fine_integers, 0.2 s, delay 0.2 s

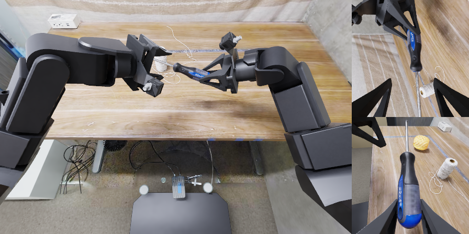R 549 -56 184, 26 84 -47, 96 -26 8, 32. L 532 60 239, 51 -71 -49, -35 35 -87, 63. Base. Camera 218 25 517, 50 0 -87, 0 -100 0
54868,-5555,18393,-17802,-14343,-11476,3222,53176,5990,23858,-8568,23454,-14041,6349,0,0,0

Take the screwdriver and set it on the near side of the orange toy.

54994,-5209,18363,-17677,-14397,-11545,0,55090,2027,21541,-8395,23582,-14130,6466,0,0,0
